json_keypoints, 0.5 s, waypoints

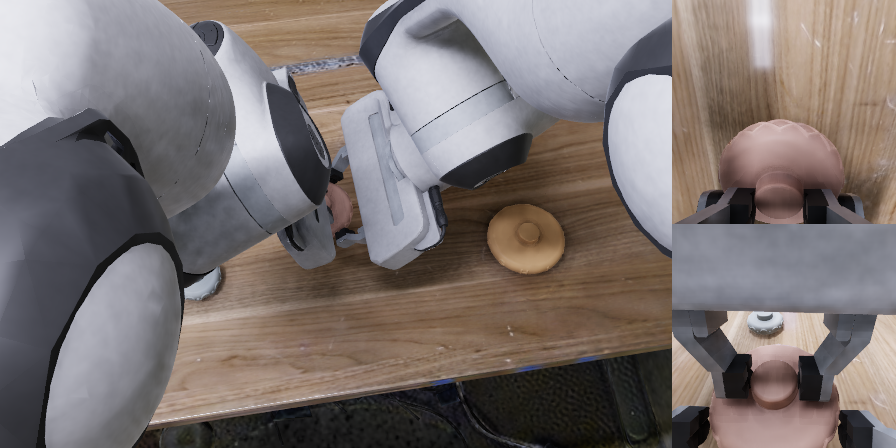R 494 -42 76, 0 74 -67, 100 0 0, 71. L 494 -19 93, -1 -37 -93, 100 0 -1, 26. Camera 83 34 797, 47 -8 -88, -17 -99 0
{"right": {"points": [493.5, -130.5, 157.0, 448.1, -41.4, 76.5, 539.3, -41.6, 76.5]}, "left": {"points": [494.4, 24.6, 204.6, 516.8, -19.3, 92.8, 470.6, -19.3, 93.1]}}

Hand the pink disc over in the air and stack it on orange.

{"right": {"points": [492.8, -131.5, 158.4, 449.9, -42.4, 77.8, 536.1, -42.6, 77.8]}, "left": {"points": [493.7, 23.8, 203.9, 522.8, -20.2, 92.1, 462.8, -20.2, 92.6]}}
